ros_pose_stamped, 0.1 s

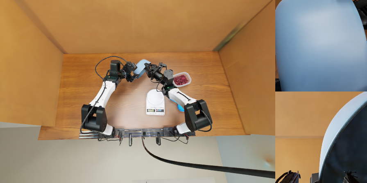R 447 -23 249, 70 71 -4, -4 -2 -100, 42. L 432 53 207, 45 -75 -47, -86 -50 -2, 74. Camera 36 43 898, 33 0 -95, -2 -100 -1
right_pose: {position: {x: 0.4474, y: -0.0225, z: 0.2490}, orientation: {x: -0.664, y: 0.280, z: -0.257, w: 0.644}}
right_gripper: {position: 0.0419}
left_pose: {position: {x: 0.4324, y: 0.0532, z: 0.2074}, orientation: {x: 0.741, y: -0.433, z: 0.450, w: 0.246}}
left_gripper: {position: 0.0738}

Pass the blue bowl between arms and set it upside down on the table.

right_pose: {position: {x: 0.4339, y: -0.0354, z: 0.2491}, orientation: {x: -0.665, y: 0.280, z: -0.256, w: 0.643}}
right_gripper: {position: 0.0696}
left_pose: {position: {x: 0.4303, y: 0.0527, z: 0.2081}, orientation: {x: 0.736, y: -0.439, z: 0.452, w: 0.247}}
left_gripper: {position: 0.0679}
